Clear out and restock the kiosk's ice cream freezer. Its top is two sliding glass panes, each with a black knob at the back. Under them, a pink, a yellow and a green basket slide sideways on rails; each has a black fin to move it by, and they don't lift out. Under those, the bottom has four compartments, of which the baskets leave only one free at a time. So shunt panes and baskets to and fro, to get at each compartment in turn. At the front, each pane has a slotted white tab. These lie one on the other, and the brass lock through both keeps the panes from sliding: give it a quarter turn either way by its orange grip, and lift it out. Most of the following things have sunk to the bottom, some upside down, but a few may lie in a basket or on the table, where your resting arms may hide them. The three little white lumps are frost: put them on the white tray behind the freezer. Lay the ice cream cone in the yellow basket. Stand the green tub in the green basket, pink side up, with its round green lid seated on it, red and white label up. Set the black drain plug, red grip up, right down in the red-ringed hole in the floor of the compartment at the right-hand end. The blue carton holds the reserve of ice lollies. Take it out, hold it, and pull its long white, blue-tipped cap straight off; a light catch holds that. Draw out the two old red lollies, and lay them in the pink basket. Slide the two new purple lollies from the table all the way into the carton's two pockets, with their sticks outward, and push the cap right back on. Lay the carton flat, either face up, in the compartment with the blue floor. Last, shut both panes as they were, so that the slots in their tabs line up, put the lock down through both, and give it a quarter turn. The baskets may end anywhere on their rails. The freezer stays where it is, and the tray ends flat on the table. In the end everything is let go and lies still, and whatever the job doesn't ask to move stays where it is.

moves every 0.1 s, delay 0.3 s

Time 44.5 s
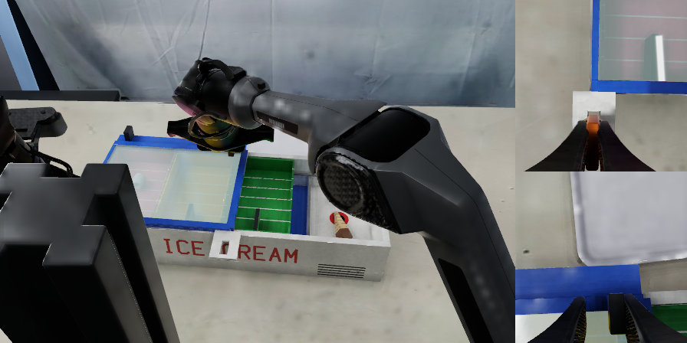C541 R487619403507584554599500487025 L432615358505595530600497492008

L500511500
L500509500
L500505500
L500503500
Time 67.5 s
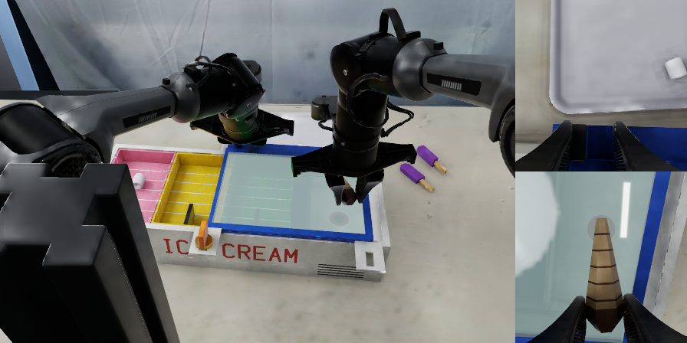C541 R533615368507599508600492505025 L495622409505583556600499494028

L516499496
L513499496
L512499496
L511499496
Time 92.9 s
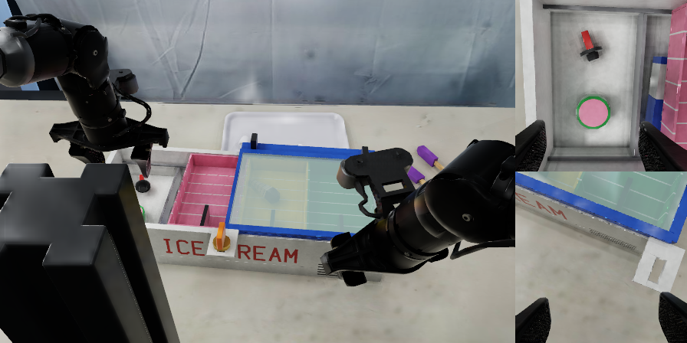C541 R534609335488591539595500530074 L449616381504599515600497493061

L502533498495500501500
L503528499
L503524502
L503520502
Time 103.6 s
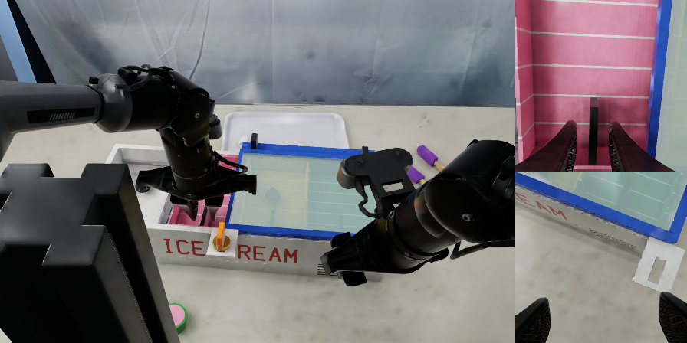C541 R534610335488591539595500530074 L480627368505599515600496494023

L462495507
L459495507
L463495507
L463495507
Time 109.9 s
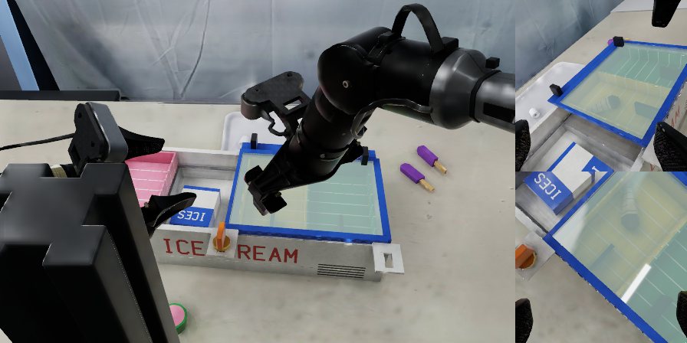C541 R511599357482593532578494562099 L474599361578532554549524416088

R470503520498484499500 L513515453492516495500
R471505519498484499500 L512514452491516494500
R472507518498484499500 L511514453490516495500
R473510516498484499500 L509514452489515495500
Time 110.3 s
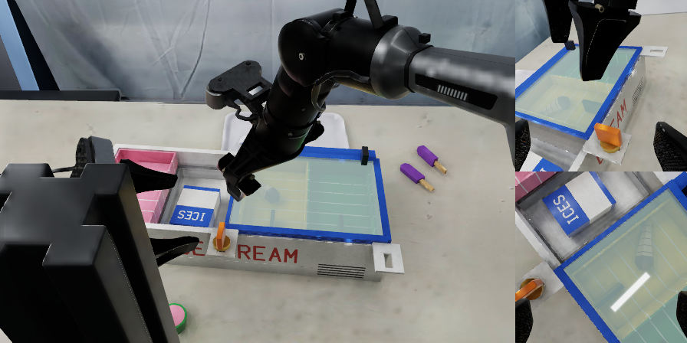C541 R501600365479594528567493574099 L477603347587532538534519408088

R473512516498484500500 L508515452487515495500
R475512514498485500500 L507515453487515495500
R475515514498484500500 L505511467490510497500
R476516512498484500500 L504507481493506498500
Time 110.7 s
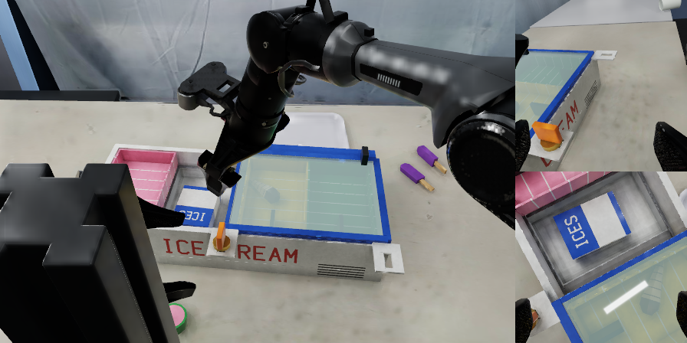C541 R493604372476595522553494585099 L479607334593529522520511403088

R478515510498485501500 L504505490495503499500
R485509506498490501500 L504505493496503500500
R488506504498492501500 L503505493496502500500
R489505504499492502500 L503505494496502500500
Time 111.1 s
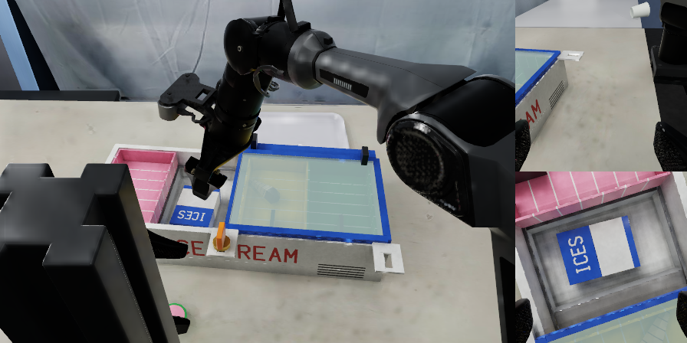C541 R485611378474595515537495593099 L480609325595527512512504401088

R490505503499492502500 L502504495497502500500
R491504503499493502500 L501502498
R492503502499494501500
R492501502499495501500
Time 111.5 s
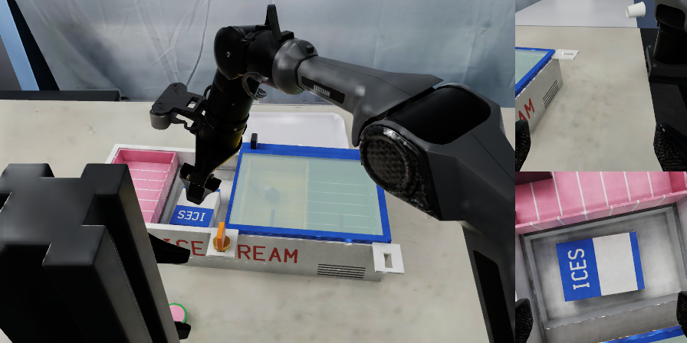C541 R482615380473596511528497596099 L480610324596528510510502401088

R492501501499495502500
R492501501499495502500
R493500500499496502500
R495498500499497501500
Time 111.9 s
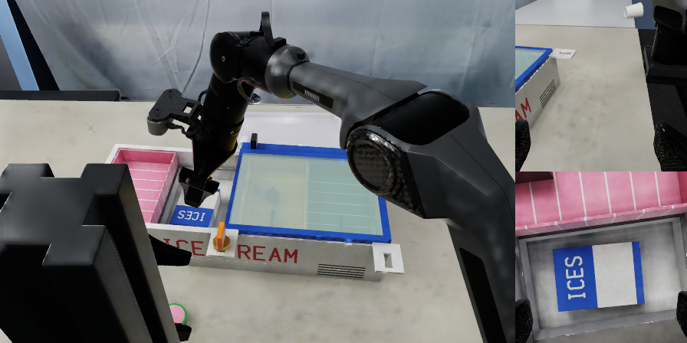C541 R480618382473596509522497597099 L480610324596528509509501400088

R497496499
R497495498
R498495498
R498495498
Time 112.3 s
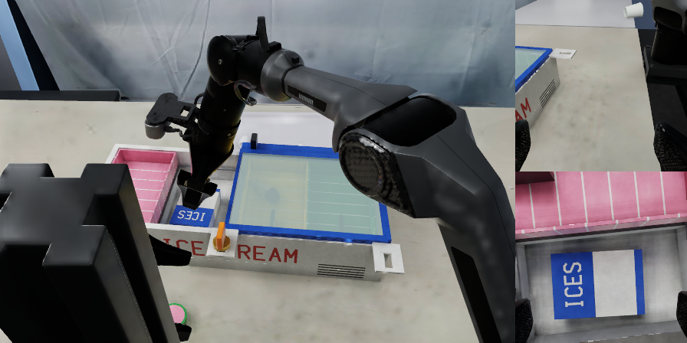C541 R478620383472596508519498598099 L480610324596528509509500400088

R498495498
R499496499
R499497500
R500498500
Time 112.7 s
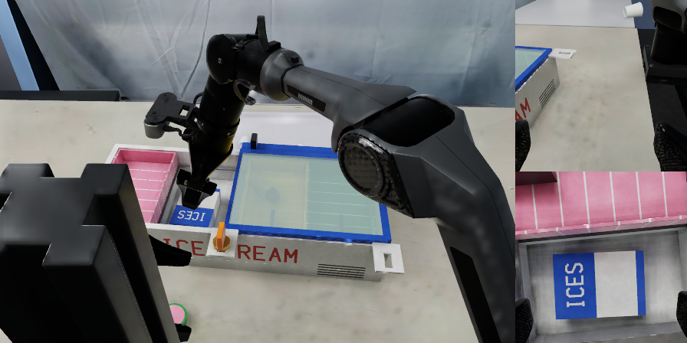C541 R478620382472596507518499598099 L480610324596528509509501400088

hold
hold
hold
R497513500499501500500
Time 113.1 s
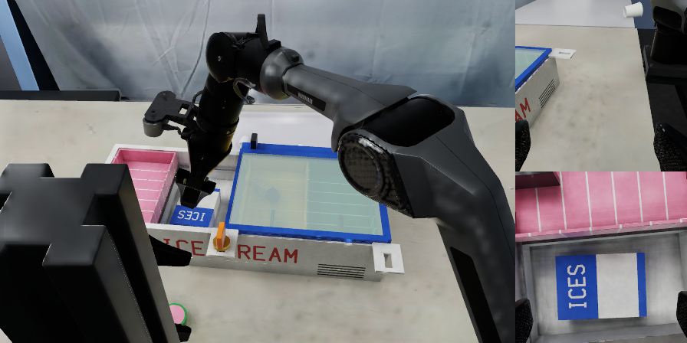C541 R478619382471596506518499598099 L480610324596528509509501400088

R495524500498501499500
R494531501498501498500
R495528500498500498500
R494526498
R494522498
R493521498
R494521498
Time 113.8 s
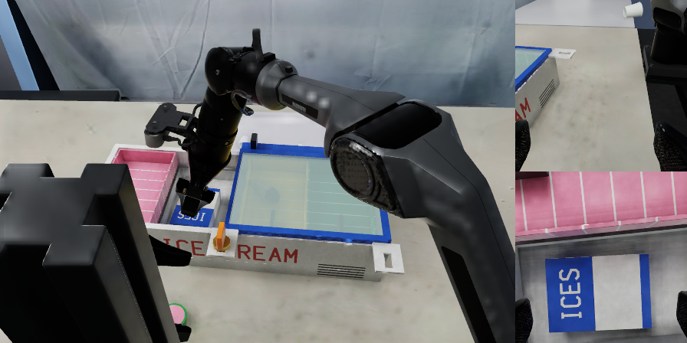C541 R477625383472596505519501598099 L480610324596528509509501400088

R494519497
R495517497
R495516497
R495516497
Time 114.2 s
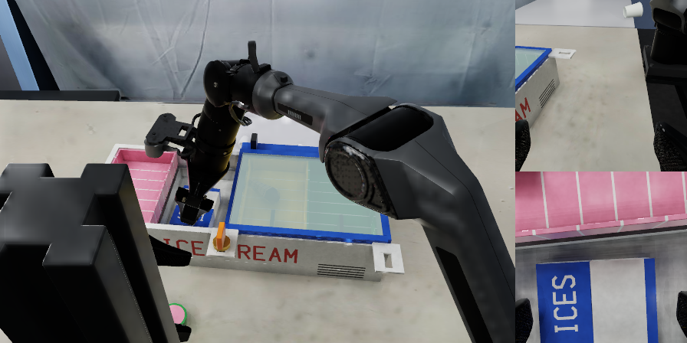C541 R476630383472596505519500598099 L480610324596528509509501400088

R495515497
R496513497
R496510497
R497508497
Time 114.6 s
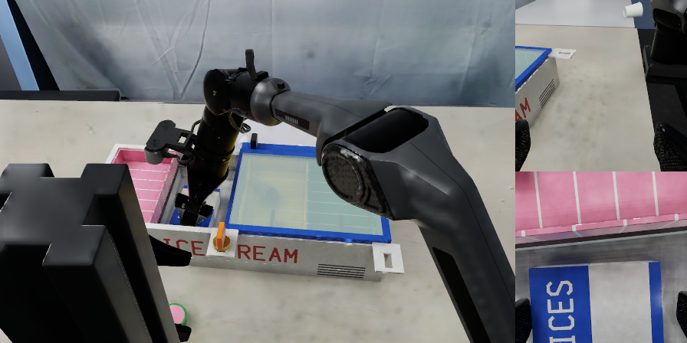C541 R476633384472596505519500598099 L480610324596528509509501400088

R497507497
R497507497
R497507497
R497506497
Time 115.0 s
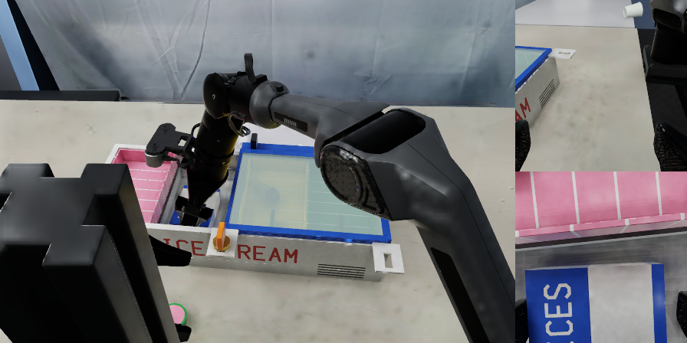C541 R476634384472596505519500598099 L480610324596528509509501400088

R498504497
R499502499
hold
hold
hold
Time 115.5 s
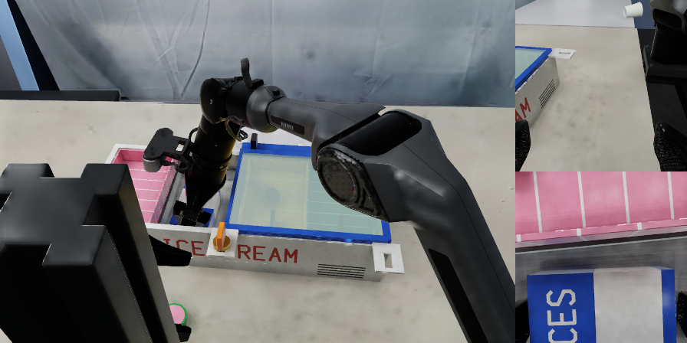C541 R475636383473596504518501598099 L480610324596528509509501400088

hold
R500500500500500500460
R500499500500500500460
R500499500500500500460
R500500500500500500460
R500500500500500500460
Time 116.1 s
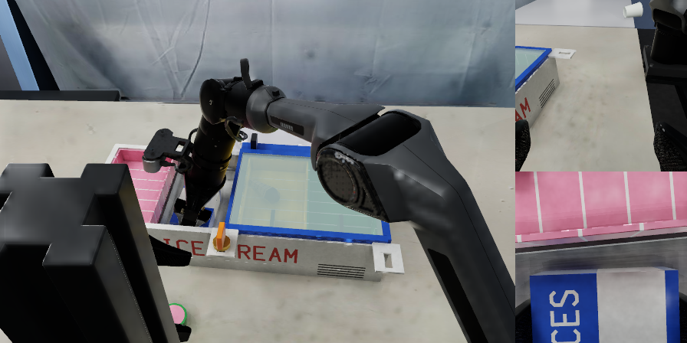C541 R475636383473596504518501598088 L480610324596528509509501400088

R503479500501500501490
R505459499503500503490
R508441499504500504490
R509429500506501506490
R521436494505506505490
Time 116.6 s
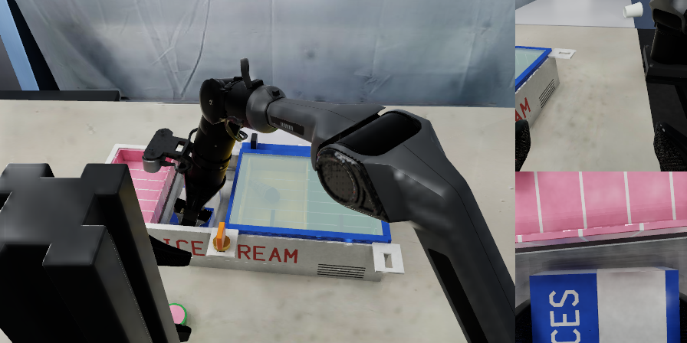C541 R475635383472596505518500598088 L480610324596528509509501400088

R530444488504512504490
R536460482501516503490
R538472481501518502490
R535481484501517501490
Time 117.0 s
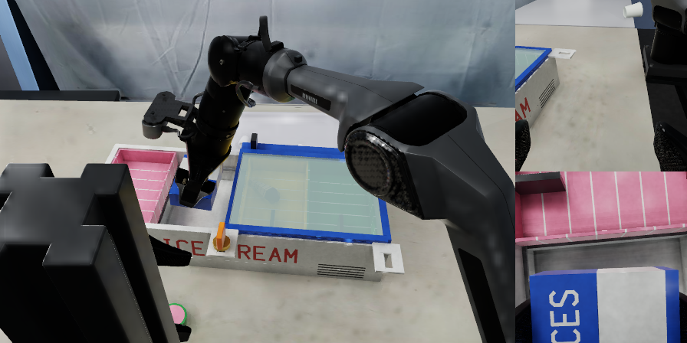C541 R478616380468594509520497598088 L480610324596528509509500400088

R535483484502518501490
R535483483502519501490
R531484486502518501490
R530484484502519501490
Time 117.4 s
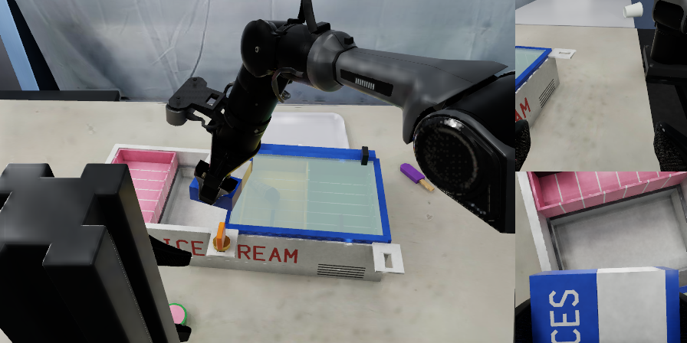C541 R489608371469594513536499593088 L480610324596528509509500400088

R532485481501521501490
R525488485501517501490
R522490482502517501490
R521492477502519501490
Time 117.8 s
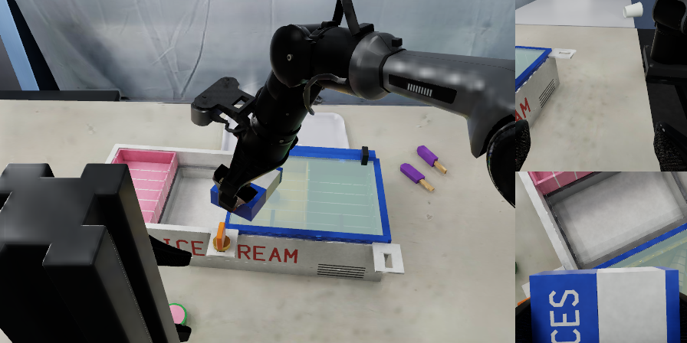C541 R498605364472594518554499584088 L480610324596528509509500400088

R519494471501523501490
R516496470501524501490
R511500470501525501490
R507503470501525502490
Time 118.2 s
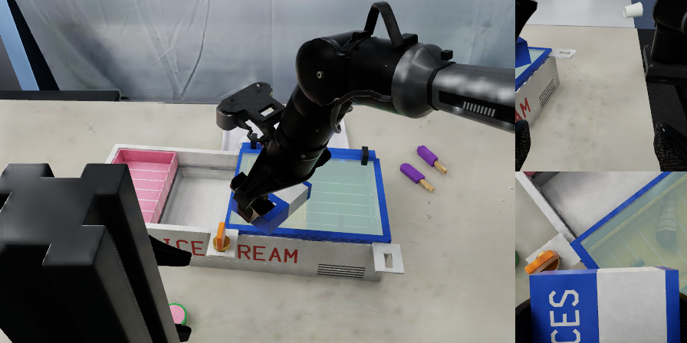C541 R506603355477595523570500571088 L480610324596528509509500400088

R501506470501525502490
R497508469501525502490
R493510471502524502490
R493510475502521501490
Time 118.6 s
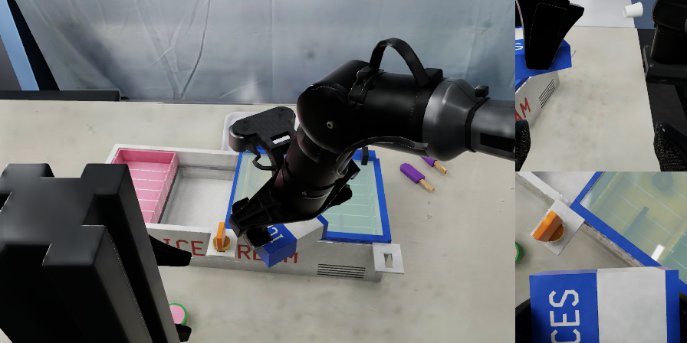C541 R508604343485595526587500550088 L480610324596528509509500400088

R495509480501518501490
R496507485501514500490
R498508488501512499490
R499507491501509498490
